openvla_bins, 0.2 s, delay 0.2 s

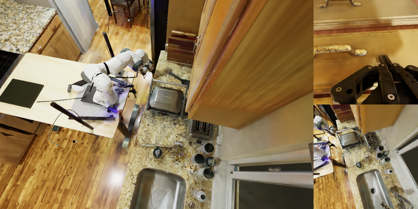R 18 -366 1898, 59 40 70, 24 -91 32, 0. Camera 1355, 0 -40 -92

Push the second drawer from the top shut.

132 129 128 128 128 128 0
